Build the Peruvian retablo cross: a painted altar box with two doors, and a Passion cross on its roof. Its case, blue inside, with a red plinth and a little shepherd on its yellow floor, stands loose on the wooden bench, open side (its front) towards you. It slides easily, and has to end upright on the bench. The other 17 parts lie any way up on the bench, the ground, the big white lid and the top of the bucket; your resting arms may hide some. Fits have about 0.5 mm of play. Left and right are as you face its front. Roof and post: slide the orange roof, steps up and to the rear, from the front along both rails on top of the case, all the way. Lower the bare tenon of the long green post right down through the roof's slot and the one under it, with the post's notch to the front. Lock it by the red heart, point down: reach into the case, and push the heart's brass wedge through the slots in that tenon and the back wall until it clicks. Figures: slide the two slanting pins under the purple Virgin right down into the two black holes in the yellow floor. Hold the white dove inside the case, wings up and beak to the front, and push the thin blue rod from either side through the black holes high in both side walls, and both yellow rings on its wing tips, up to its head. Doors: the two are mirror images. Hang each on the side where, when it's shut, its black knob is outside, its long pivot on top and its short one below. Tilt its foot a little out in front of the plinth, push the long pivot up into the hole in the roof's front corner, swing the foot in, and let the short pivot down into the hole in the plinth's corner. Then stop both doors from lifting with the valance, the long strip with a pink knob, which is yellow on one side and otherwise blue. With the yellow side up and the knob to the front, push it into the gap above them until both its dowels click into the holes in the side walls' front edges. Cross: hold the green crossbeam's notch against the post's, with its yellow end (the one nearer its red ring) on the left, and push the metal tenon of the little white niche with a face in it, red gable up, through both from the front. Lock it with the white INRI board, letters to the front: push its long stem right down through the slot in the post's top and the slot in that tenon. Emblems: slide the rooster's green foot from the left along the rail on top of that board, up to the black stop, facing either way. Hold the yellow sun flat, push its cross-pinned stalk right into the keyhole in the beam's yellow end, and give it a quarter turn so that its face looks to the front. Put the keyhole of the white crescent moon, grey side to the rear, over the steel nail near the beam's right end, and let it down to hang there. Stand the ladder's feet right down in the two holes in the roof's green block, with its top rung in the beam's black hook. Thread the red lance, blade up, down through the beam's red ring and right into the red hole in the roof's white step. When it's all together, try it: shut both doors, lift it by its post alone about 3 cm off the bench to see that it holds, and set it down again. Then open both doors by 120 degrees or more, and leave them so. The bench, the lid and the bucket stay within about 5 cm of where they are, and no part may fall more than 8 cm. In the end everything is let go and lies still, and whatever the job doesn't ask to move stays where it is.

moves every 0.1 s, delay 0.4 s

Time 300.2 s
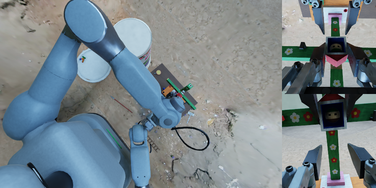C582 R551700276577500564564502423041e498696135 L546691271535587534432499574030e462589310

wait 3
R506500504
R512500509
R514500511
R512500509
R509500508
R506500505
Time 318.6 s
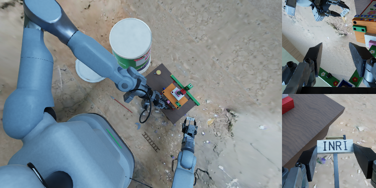C582 R584758242535560572593472478054e527668114 L533698258572562468480563575041e415610332

R470478500502493496490 L493520500491505493500
R471481500502494497490 L493522502493503495500
R470482501502494498490 L493522502493503495500
R469482501502493497490 L493519497491506493500
R471484501502494497490 L493522500493505495500
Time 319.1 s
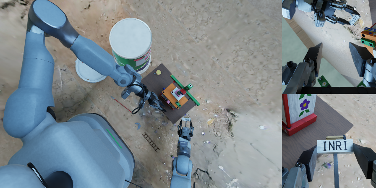C582 R574748242531555577593466487054e527661107 L530704255574546452496575566041e412619332

R470484501503494498490 L494523501493504495500
R466483501503493498490 L494521499492505493500e508531494
R470485500502494498490 L494521500493505494500e507530493
R469485501502494499490 L497518500493504494500
R469485501503494499490e496493493 L499517498494504494500
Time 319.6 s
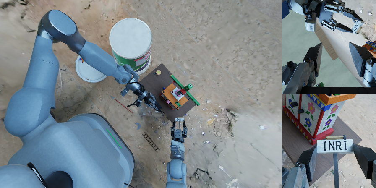C582 R560739243526551582592461496054e527654102 L526712253574529439511584553041e414630331

R471486501503495499490e496494494 L498518498495503495500
R483492500501497500490 L500511502497502498500
R486492501501497500490 L502508500499501499500
R485493500501497500490 L505504498499500498500
R484493500501498500490 L503504495498501499500
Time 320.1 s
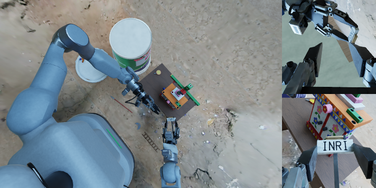C582 R545731243518546587591458504054e527649099 L523720250569511429526588539041e420643328

R487494500501498500490 L503504498
R489495500 L503503499499500499500
R492496500501498500490 L502502499
R492497500 L502503499499500499500
R493498499 L503502500
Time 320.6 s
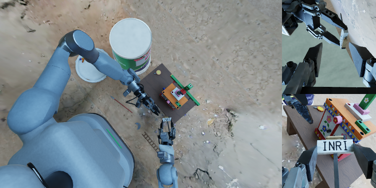C582 R537727244514544589590457507054e526647098 L523723248568506427530589535041e424649325

R492497499501499500490 L503502499500500499500
R493497500 L503501500
R496498500 L502501500
R498499500
hold
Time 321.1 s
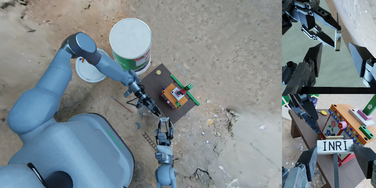C582 R534725244512543590590457509054e526646098 L524724247567504426531589533041e425651324

hold
hold
hold
hold
hold
hold
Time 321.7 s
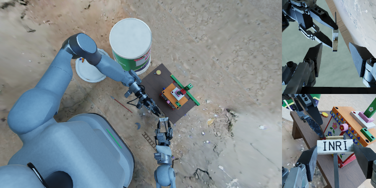C582 R533725244512543590590457509054e526646097 L524724247567504426531589533041e426652324

L505500496500501500478
L509499491500501500478
L507499493500500500485
L506500494
L507500493
L507499491
L505499494
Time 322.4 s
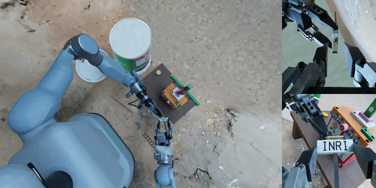C582 R533725244512543590590457509054e526646097 L527724245567504426532589533021e428652323

L504500495
L504500495
L504500494
L505500495
L503500497
